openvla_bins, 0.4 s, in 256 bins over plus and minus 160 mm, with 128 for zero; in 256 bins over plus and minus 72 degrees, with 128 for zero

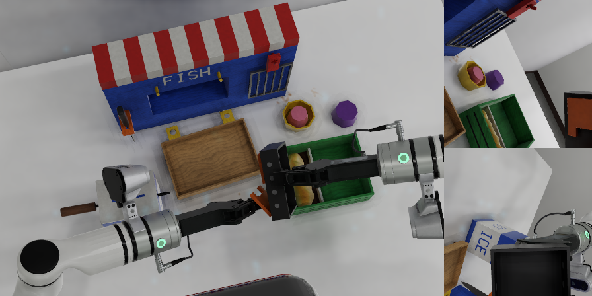R 82 42 828, -95 14 28, -26 15 -95, 3. L 54 83 891, 89 -22 40, 41 1 -91, 0. Camera 1032, 0 -33 -95

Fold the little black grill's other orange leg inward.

128 128 128 128 128 128 0 135 117 125 128 128 128 0
